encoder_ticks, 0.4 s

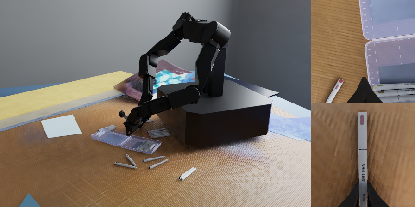R joints -39 27 109 -65 -70 -15 7, 355 -142 15, 36 32 -88, 66 -75 0, 11. L joints 31 -11 -26 48 6 -38 -43, 507 127 105, 28 -29 -91, -79 -61 -5, 0. Camera 908 1682 881, -32 -88 -34, -94 35 0
1601,2358,3293,1304,1248,1874,2128,11,2395,1922,1756,2593,2116,1620,1558,0

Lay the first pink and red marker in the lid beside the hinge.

1578,2389,3293,1253,1251,1854,2146,0,2397,1930,1747,2574,2103,1633,1575,0
